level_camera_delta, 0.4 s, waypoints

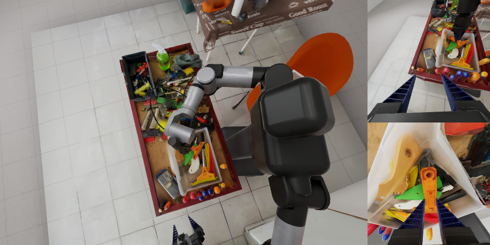R 51 995 111, 17 98 -10, 48 1 88, 29. L -2 840 -234, -37 66 65, 87 0 49, 70. Camera 1060, 1 97 25, 100 -1 0

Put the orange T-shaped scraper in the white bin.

R501514500500500500513 L500500499500500500501
